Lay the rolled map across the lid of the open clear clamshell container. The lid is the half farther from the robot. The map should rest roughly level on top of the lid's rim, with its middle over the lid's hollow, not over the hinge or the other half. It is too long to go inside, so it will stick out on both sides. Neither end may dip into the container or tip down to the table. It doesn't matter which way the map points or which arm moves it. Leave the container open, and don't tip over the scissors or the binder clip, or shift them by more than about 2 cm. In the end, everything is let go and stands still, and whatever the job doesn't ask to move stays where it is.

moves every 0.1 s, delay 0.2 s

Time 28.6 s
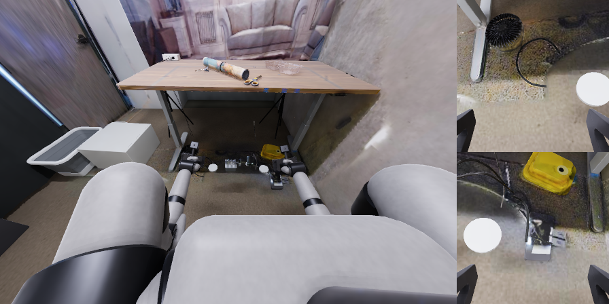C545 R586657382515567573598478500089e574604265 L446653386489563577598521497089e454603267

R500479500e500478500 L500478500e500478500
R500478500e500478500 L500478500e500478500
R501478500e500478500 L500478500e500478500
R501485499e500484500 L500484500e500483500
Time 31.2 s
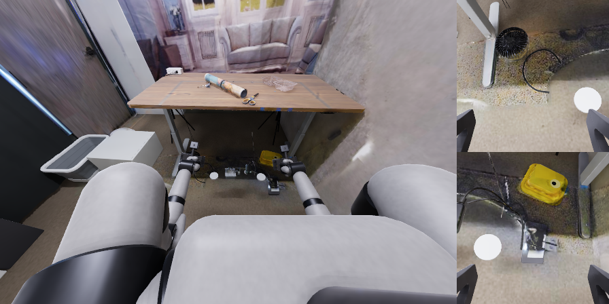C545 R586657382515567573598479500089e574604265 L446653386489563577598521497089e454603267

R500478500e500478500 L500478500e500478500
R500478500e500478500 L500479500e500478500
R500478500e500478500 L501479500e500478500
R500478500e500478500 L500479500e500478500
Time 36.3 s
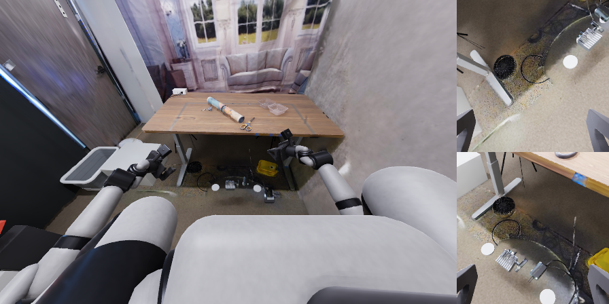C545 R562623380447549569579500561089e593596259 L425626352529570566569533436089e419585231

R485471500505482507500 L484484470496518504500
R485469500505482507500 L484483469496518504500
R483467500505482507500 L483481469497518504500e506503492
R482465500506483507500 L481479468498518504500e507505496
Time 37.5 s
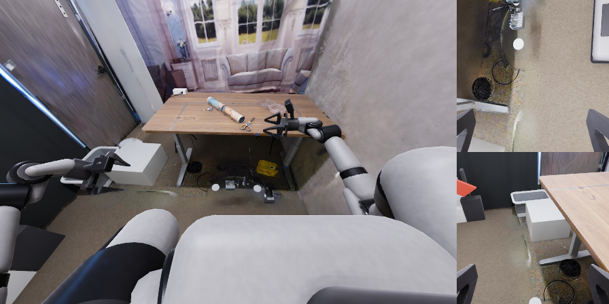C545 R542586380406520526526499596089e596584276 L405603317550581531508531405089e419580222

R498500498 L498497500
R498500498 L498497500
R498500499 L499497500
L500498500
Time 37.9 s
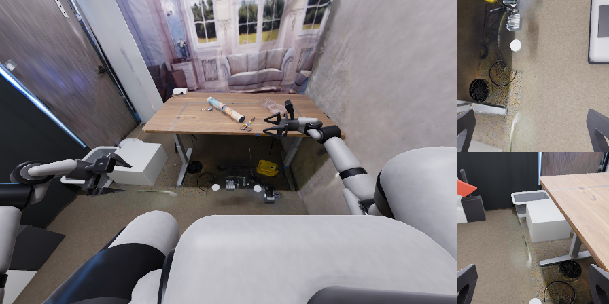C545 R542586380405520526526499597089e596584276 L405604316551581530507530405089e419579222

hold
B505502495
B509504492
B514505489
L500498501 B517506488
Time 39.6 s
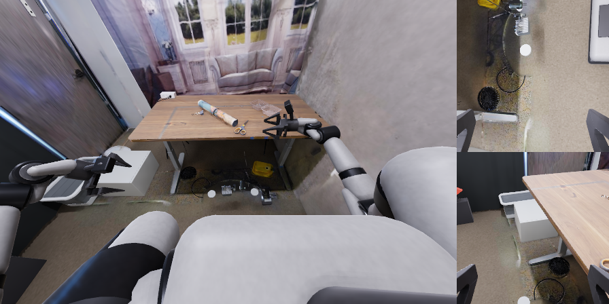C545 R542586379405520525525499597089e596584276 L405604316550581530507531405089e419579222

B517507487
B517507487
B517507487
B517507488
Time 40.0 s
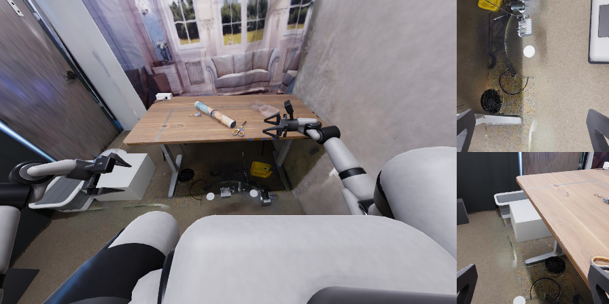C545 R542586379405520525525499597089e596584276 L405604316550581530507531405089e419579222

B517508488
B517508487
B518508487
B518507487
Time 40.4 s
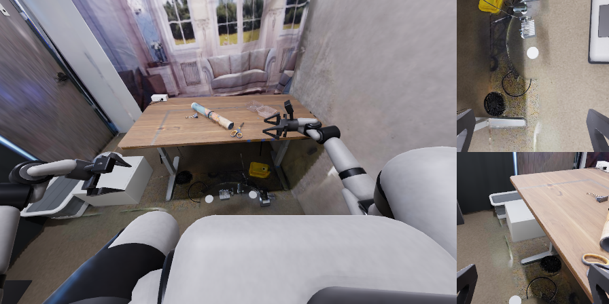C545 R542586379405520525525499597089e596584276 L405604316550581530507531405089e419579222

B518507488
B517507488
B517507488
B517508487
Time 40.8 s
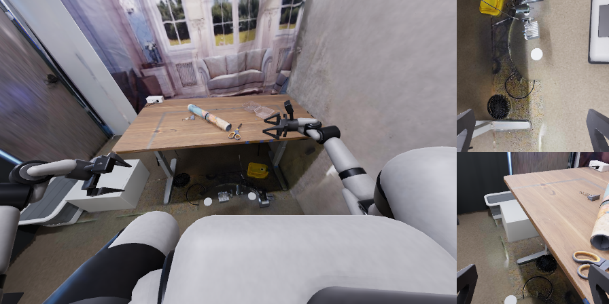C545 R542586379405520525525499597089e596584276 L405604316550581530507531405089e419579222

B517508487
B517508487
B517507488
B517507488
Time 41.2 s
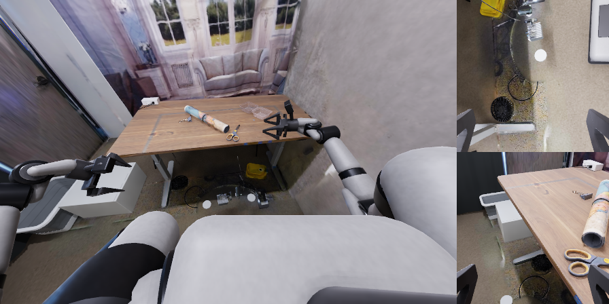C545 R542586379405520525525499597089e596584276 L405604316550581530507531405089e419579222

B517507488
B517507488
B517507487
B517507487
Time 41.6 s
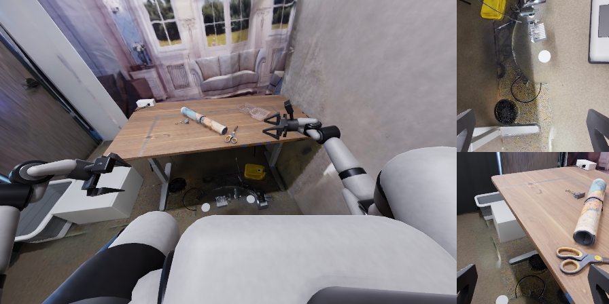C545 R542586379405520525525499597089e596584276 L405604316550581530507531405089e419579222

B518508487
B518508488
B518508488
B517508488
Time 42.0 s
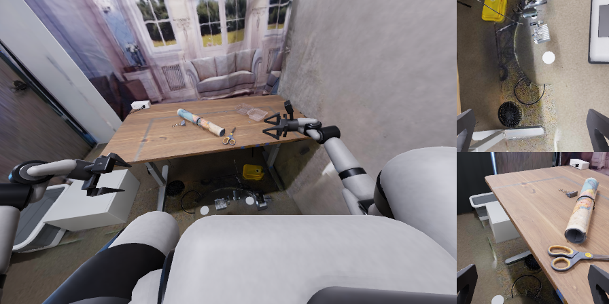C545 R542586379405520525525499597089e596584276 L405604316550581530507531405089e419579222

B517507487
B517507487
B517507487
B517507488
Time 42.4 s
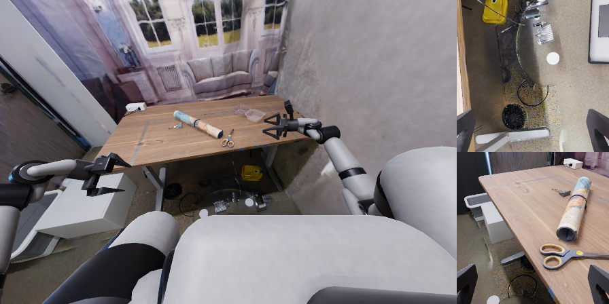C545 R542586379405520525525499597089e596584276 L405604316550581530507531405089e419579222

B517508488
B517508488
B517508487
B517507487
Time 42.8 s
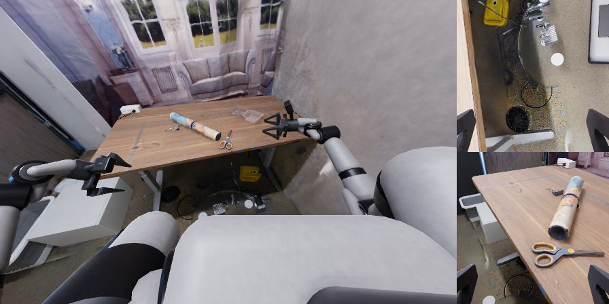C545 R542586379405520525525499597089e596584276 L405604316550581530507531405089e419579222

B517507487
B517507488
B517507488
B517508487
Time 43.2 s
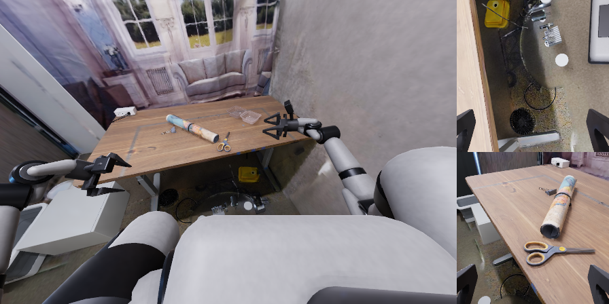C545 R542586379405520525525499597089e596584276 L405604316550581530507531405089e419579222

B517508487
B517508487
B517507488
B517507488
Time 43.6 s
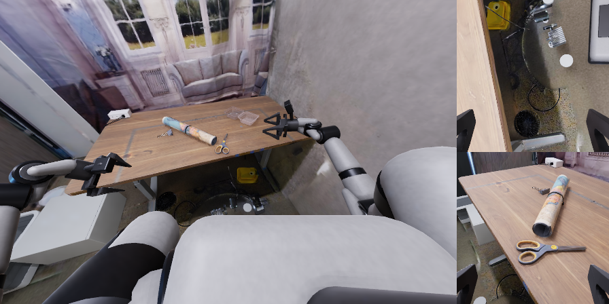C545 R542586379405520525525499597089e596584276 L405604316550581530507531405089e419579222

B517507488
B517507487
B517507487
B517507487
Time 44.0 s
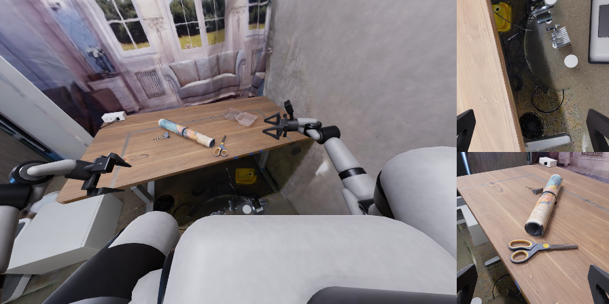C545 R542586379405520525525499597089e596584276 L405604316550581530507531405089e419579222

B517507488
B518507488
B518507488
B518507487
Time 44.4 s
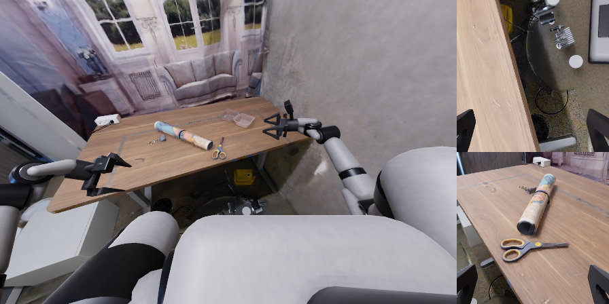C545 R542586379405520525525499597089e596584276 L405604316550581530507531405089e419579222

B518507487
B517506487
B517506488
B517506488
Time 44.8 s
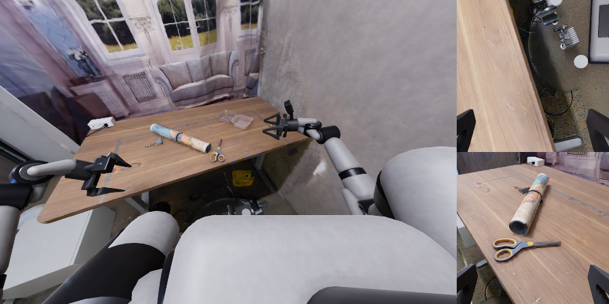C545 R542586379405520525525499597089e596584276 L405604316550581530507531405089e419579222

B518506488
B518506487
B518506487
B518506487
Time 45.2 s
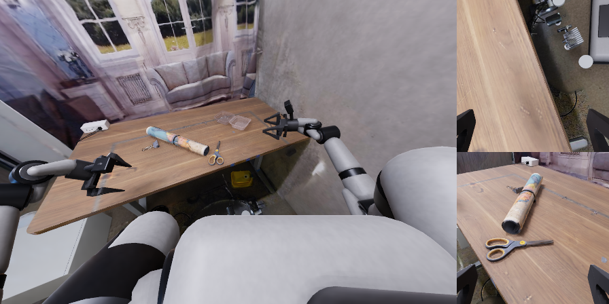C545 R542586379405520525525499597089e596584276 L405604316550581530507531405089e419579222

B518506487
B518506488
B518505488
B518505488
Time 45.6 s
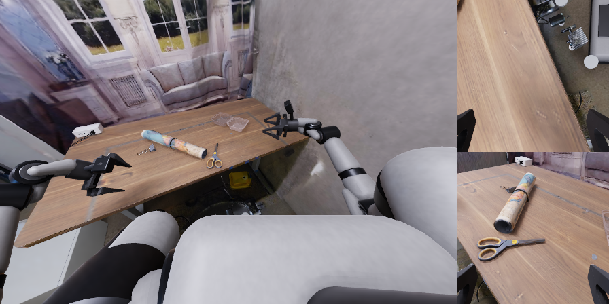C545 R542586379405520525525499597089e596584276 L405604316550581530507531405089e419579222

B518506487
B518506487
B518506488
B518506488
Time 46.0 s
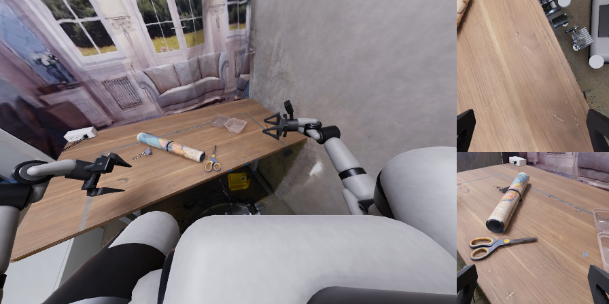C545 R542586379405520525525499597089e596584276 L405604316550581530507531405089e419579222

B517506488
B517506487
B517506487
B518506487
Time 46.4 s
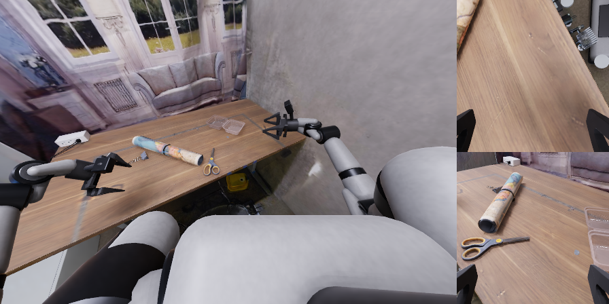C545 R542586379405520525525499597089e596584276 L405604316550581530507531405089e419579222

B518506488
B518506488
B518506488
B518505487
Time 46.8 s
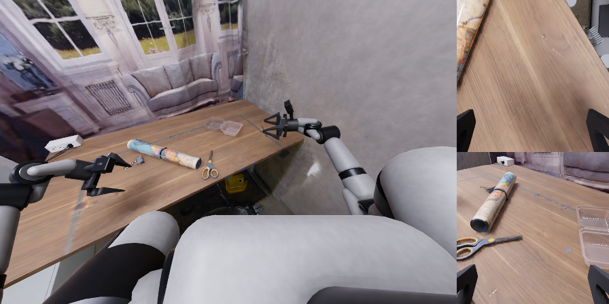C545 R542586379405520525525499597089e596584276 L405604316550581530507531405089e419579222

B518505487
B518506487
B518506487
B518506488
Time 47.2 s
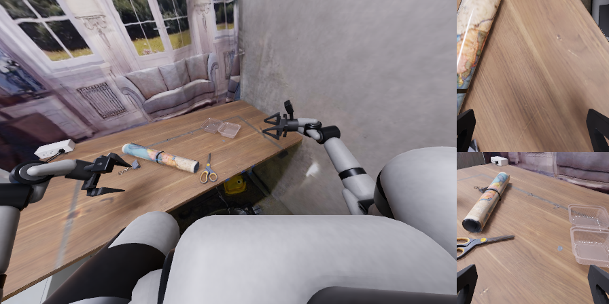C545 R542586379405520525525499597089e596584276 L405604316550581530507531405089e419579222

B518506488
B518506488
B518506487
B518506487
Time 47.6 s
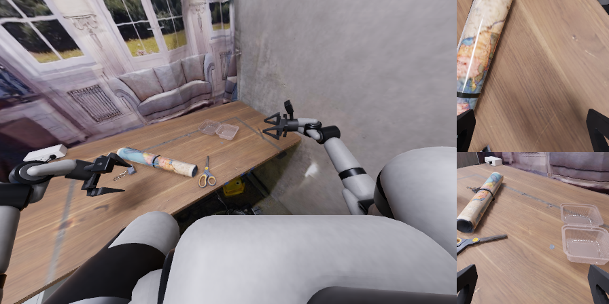C545 R542586379405520525525499597089e596584276 L405604316550581530507531405089e419579222

B518506487
B518506488
B517506488
B517506488
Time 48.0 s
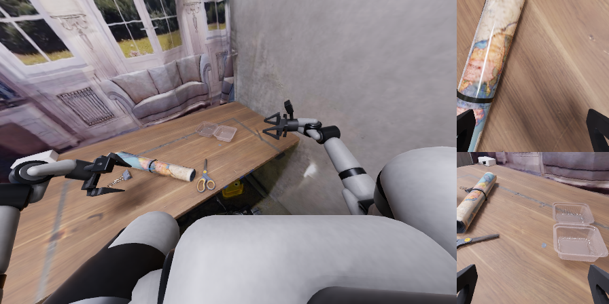C545 R542586379405520525525499597089e596584276 L405604316550581530507531405089e419579222

B517506487
B518506487
B518506487
B518506488
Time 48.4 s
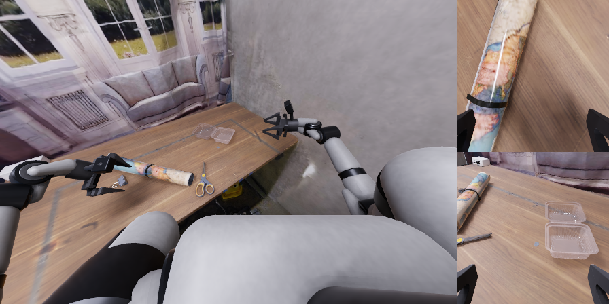C545 R542586379405520525525499597089e596584276 L405604316550581530507531405089e419579222

B518506488
B518506488
B513504491
B509502495
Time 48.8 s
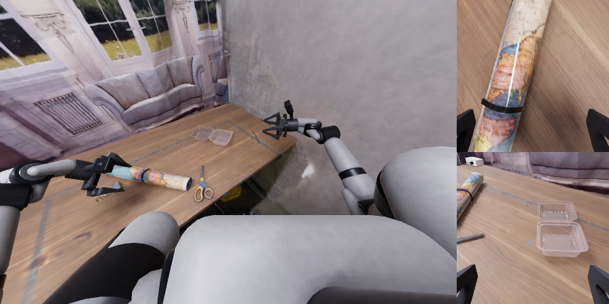C545 R542586379405520525525499597089e596584276 L405604316550581530507531405089e419579221

hold
hold
hold
hold
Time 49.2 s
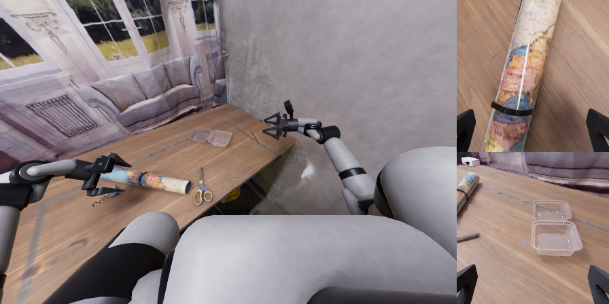C545 R542586379405520525525499597089e596584276 L405604316550581530507531405089e419579222

L492507508500504500500
L484516517500509500500
L488511515500507500500
L488504516501508501500e481474524
L487506518502510500500e479466531
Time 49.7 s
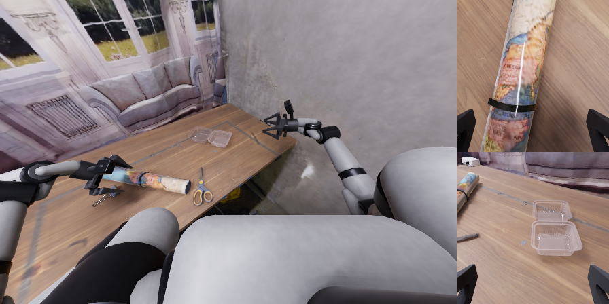C545 R542586379405520525525499597089e596584276 L401609319553581525501529404089e415576228

L487512515499509501500
L493501510500505501500
L493498510501503501500
L493500510501504501500
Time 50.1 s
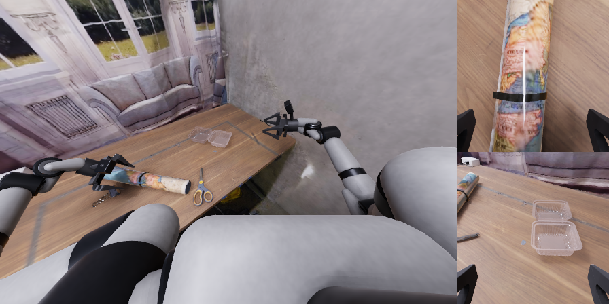C545 R542586379405520525525499597089e596584276 L397614324556580520491530405089e409567238

L493503508500504501500e491464527
L494499509e492454531
L493498508500503502500
L495502504498504502500
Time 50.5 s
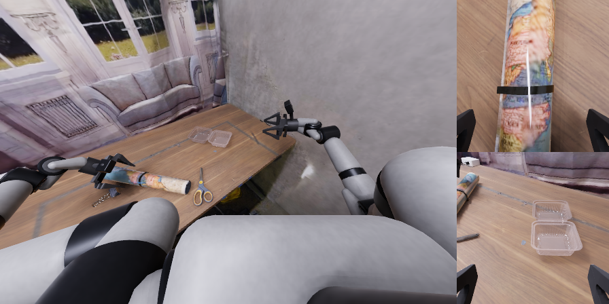C545 R542586379405520525525499597089e596584276 L395616327558579518487531406089e406559246

L496508501496504503500e506527504
L498509501498503501500e506538495
Re500498500 L496515493e505527499
Re499494499 L496521487495500499500
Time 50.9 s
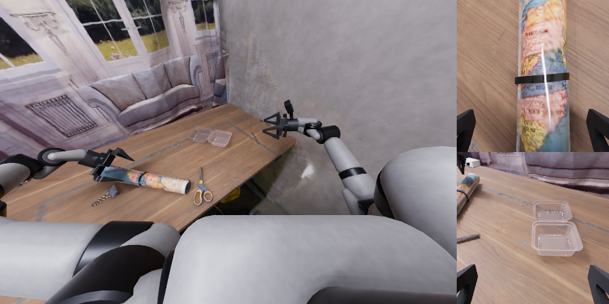C545 R541585379405519525525500597089e596583276 L393611333557580518482534408089e406549259

R502498501e498491499 L500507496
R500496500 L503492507e501507493
L503489510503501501500e500513486
R500502500e497496499 L499503497e500513489
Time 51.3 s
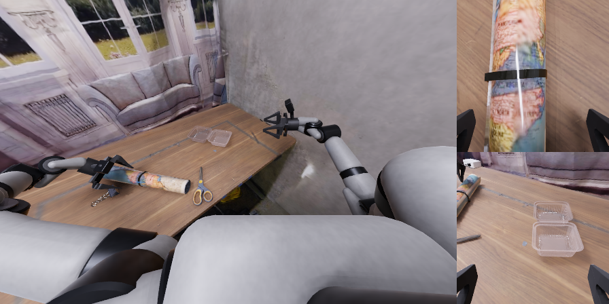C545 R541585379405519524525500597089e596583276 L391619327558580513484528405089e408552261

R501502501e497494499 L498512490497499499500
Re496493499 L500503498
R500498499 L501491506e501508490
L502486512503501501500e500512487
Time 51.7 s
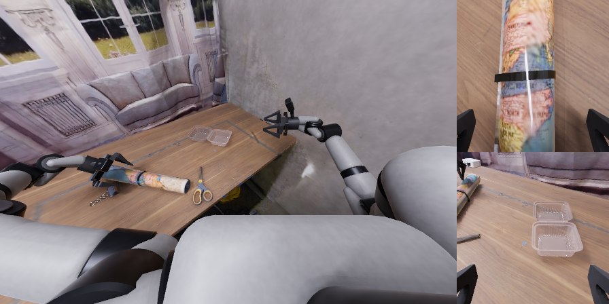C545 R541584379405519524525499597089e597583276 L391617328559579516484531406089e407552260

R500503500e497496499 L501498504503500499500e501511491
Re496493499 L500509495
Re495492499
R500498499 L501490506e501506490
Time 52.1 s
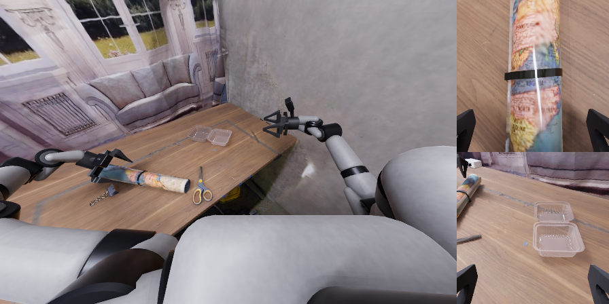C545 R541583379405519524524500597089e597583276 L391613330557581515482530406089e407552259

R499499499 L501487509503501501500e500509488
R499503499e496495499
Re495492499 L500510493
R501498500 L500496501e501506492
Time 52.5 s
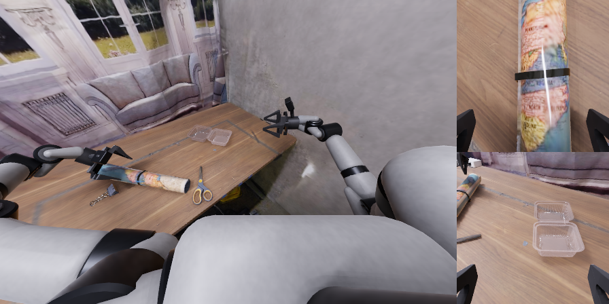C545 R541583379405519524524500597089e597583276 L391610332557581516481532407089e407551259

L501486511503501501500e501508491
Re495495499
Re495493499 L500512492
R500498500 L500497500e501507492
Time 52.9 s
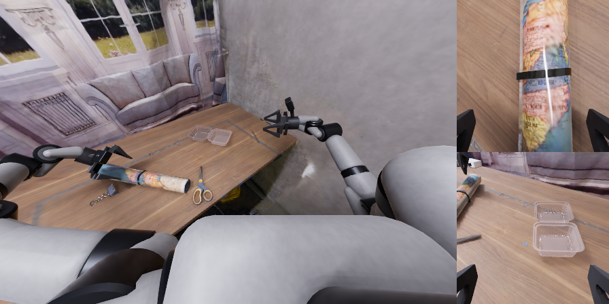C545 R541583379405519524525500597089e597583277 L392612331557580516482532407089e407552259

L501487509e501508492
Re496495499
Re495492499 L500511493
R501498500 L499498499e502507494
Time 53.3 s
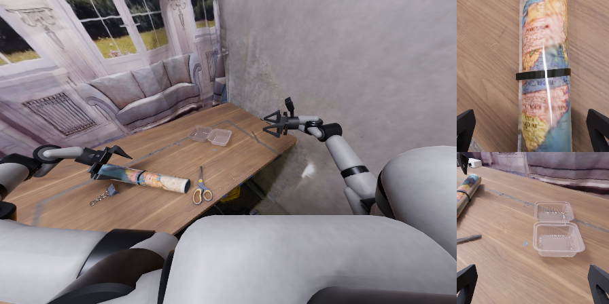C545 R541583379405519524525500597089e597583276 L392612331557580516482532407089e407552259

L500489508e501508493
Re495495499 L500501502
Re495493499 L500512493
R501498500 L500497500e501507492
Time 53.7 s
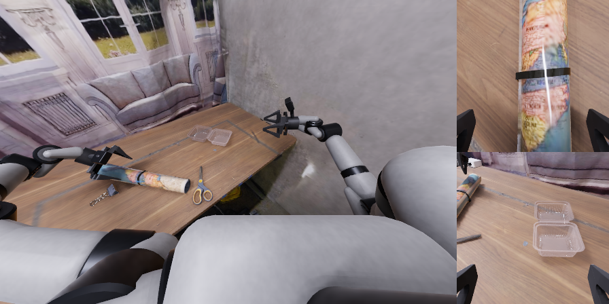C545 R541583379405519524524500597089e597583276 L391610332556581517481533407089e407552259

L501487510e501509491
R499502500e496495499
Re495493499 L499512492
R501498500 L499498499e501508492
